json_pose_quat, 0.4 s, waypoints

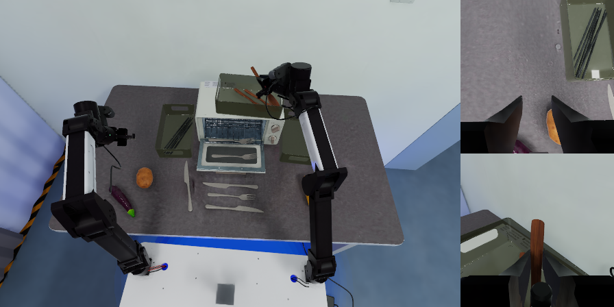R 618 -88 323, 70 65 -30, 68 -73 1, 14. L 398 418 205, 47 -1 -88, 0 -100 0, 34. Camera -90 8 939, 52 0 -85, 4 -100 2
{"right": {"position": [0.618, -0.088, 0.323], "rotation": [0.213, -0.748, -0.300, -0.552], "gripper": 0.014}, "left": {"position": [0.398, 0.418, 0.205], "rotation": [0.003, 0.970, -0.001, 0.244], "gripper": 0.034}}

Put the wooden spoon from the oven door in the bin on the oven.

{"right": {"position": [0.620, -0.088, 0.303], "rotation": [0.236, -0.761, -0.293, -0.529], "gripper": 0.000}, "left": {"position": [0.397, 0.418, 0.205], "rotation": [0.003, 0.970, -0.002, 0.244], "gripper": 0.035}}
